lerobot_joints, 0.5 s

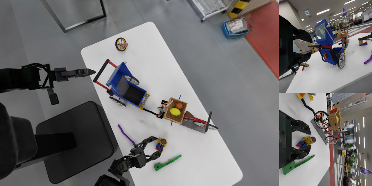R joints -10 -55 49 -103 -61 -7 -38, 510 -289 82, 90 -3 -44, -5 -100 -3, 51. L joints 47 14 -4 -154 -103 -4 -32, 352 174 257, 91 -13 -38, -31 39 -87, 37. Camera 449 -166 899, 10 22 -97, 91 -42 0
{"right_j1.pos": -10.2, "right_j2.pos": -55.0, "right_j3.pos": 49.1, "right_j4.pos": -102.6, "right_j5.pos": -60.7, "right_j6.pos": -7.2, "right_j7.pos": -38.4, "right_grip.pos": 55, "left_j1.pos": 47.4, "left_j2.pos": 14.2, "left_j3.pos": -3.6, "left_j4.pos": -154.0, "left_j5.pos": -102.7, "left_j6.pos": -4.4, "left_j7.pos": -32.4, "left_grip.pos": 40}

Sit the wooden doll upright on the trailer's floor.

{"right_j1.pos": -12.3, "right_j2.pos": -52.8, "right_j3.pos": 49.1, "right_j4.pos": -99.2, "right_j5.pos": -60.7, "right_j6.pos": -6.1, "right_j7.pos": -36.8, "right_grip.pos": 55, "left_j1.pos": 47.4, "left_j2.pos": 14.2, "left_j3.pos": -3.6, "left_j4.pos": -154.0, "left_j5.pos": -102.7, "left_j6.pos": -4.4, "left_j7.pos": -32.4, "left_grip.pos": 41}
